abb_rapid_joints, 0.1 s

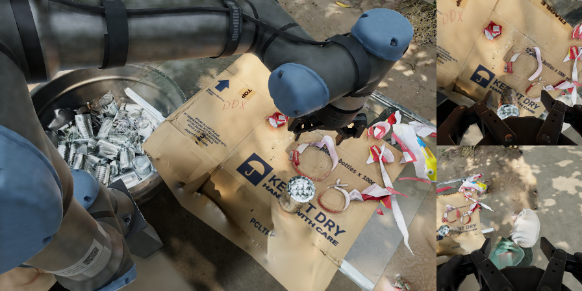R joints -71 -53 -111 -77 82 15, 370 -359 427, 49 3 -87, 2 -100 -2, 88. L joints -96 -99 -103 -68 90 -54, 516 122 175, 0 -1 -100, 74 -67 1, 88. Camera 162 -4 755, 24 38 -89, 82 -57 -1
T_ROB_R: MoveAbsJ [-71.4,-52.7,-111.4,-76.9,82.5,15.0], vmax, fine, tool0;
T_ROB_R: g_MoveTo 87.6;
T_ROB_L: MoveAbsJ [-95.6,-99.0,-102.8,-68.3,90.1,-54.1], vmax, fine, tool0;
T_ROB_L: g_MoveTo 87.6;

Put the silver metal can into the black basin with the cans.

T_ROB_L: MoveAbsJ [-101.4,-94.6,-106.1,-69.3,90.1,-75.7], vmax, fine, tool0;
